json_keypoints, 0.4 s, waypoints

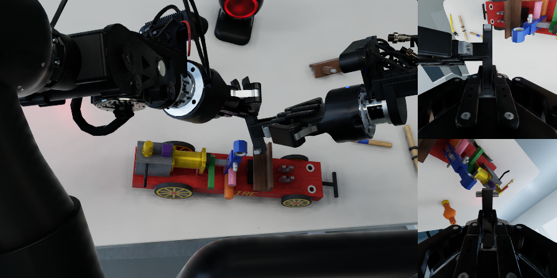R 310 -15 245, 18 71 -68, -64 61 47, 14. L 334 6 258, 18 -71 -68, 20 70 -68, 14. Camera 3 197 883, 41 -18 -89, -9 -98 16
{"right": {"points": [288.2, -100.2, 327.1, 320.8, -25.5, 237.4, 299.3, -4.9, 253.1]}, "left": {"points": [312.7, 91.0, 339.7, 337.7, 17.7, 246.4, 330.9, -6.5, 270.0]}}

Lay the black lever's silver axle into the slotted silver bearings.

{"right": {"points": [288.4, -100.2, 327.1, 316.4, -21.3, 240.5, 303.7, -9.1, 249.9]}, "left": {"points": [312.9, 91.0, 339.7, 339.1, 22.4, 241.9, 329.6, -11.2, 274.6]}}
